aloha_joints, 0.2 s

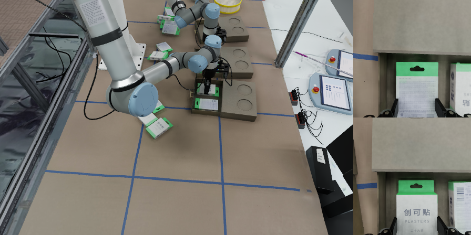R joints 42 -61 85 -78 116 62, 527 -271 30, 1 0 -100, -8 -100 0, 72. L joints -33 -149 -61 -101 -113 -71, 528 12 32, 0 0 -100, 8 -100 0, 66. Camera 410 -1151 985, -3 57 -82, 100 6 0
[-0.580, -2.603, -1.065, -1.766, -1.965, -1.232, 0.75, 0.733, -1.064, 1.484, -1.362, 2.028, 1.084, 0.82]

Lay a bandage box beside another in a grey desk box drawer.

[-0.574, -2.606, -1.044, -1.786, -1.961, -1.230, 0.90, 0.726, -1.059, 1.465, -1.346, 2.025, 1.089, 0.90]
